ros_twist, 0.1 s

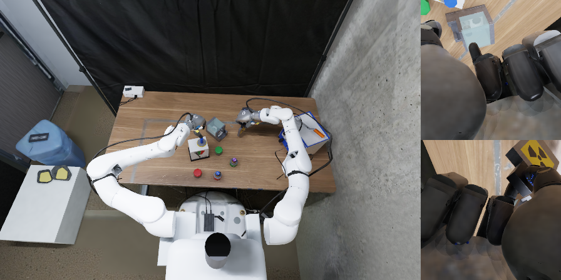R 665 -159 133, 19 -18 -97, -67 -74 1, 12, tips -53 -154 225, -51 -173 223, -27 -140 130, -8 -146 122, 9 -152 116. L 531 98 251, -1 0 -100, 100 -8 -1, 41, tips -63 146 219, -63 198 219, -28 152 127, -8 157 118, 9 162 111. Camera -86 39 1314, 47 1 -88, 3 -100 1

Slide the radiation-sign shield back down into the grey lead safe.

right_twist: {linear: {x: -0.008, y: 0.025, z: 0.005}, angular: {x: 0.02, y: -0.02, z: 0.02}}
right_gripper: {position: 0.000}
right_thumb: {thumb_x: 0.000, thumb_y: 0.000, thumb_z: 0.000}
right_index: {index_x: 0.000, index_y: 0.000, index_z: 0.000}
right_middle: {middle_x: 0.000, middle_y: 0.000, middle_z: 0.000}
right_ring: {ring_x: 0.000, ring_y: 0.000, ring_z: 0.000}
right_little: {little_x: 0.000, little_y: 0.000, little_z: 0.000}
left_twist: {linear: {x: 0.000, y: 0.000, z: 0.000}, angular: {x: 0.00, y: 0.00, z: 0.00}}
left_gripper: {position: 0.044}
left_thumb: {thumb_x: 0.000, thumb_y: 0.000, thumb_z: 0.000}
left_index: {index_x: 0.000, index_y: 0.000, index_z: 0.000}
left_middle: {middle_x: 0.000, middle_y: 0.000, middle_z: 0.000}
left_ring: {ring_x: 0.000, ring_y: 0.000, ring_z: 0.000}
left_little: {little_x: 0.000, little_y: 0.000, little_z: 0.000}
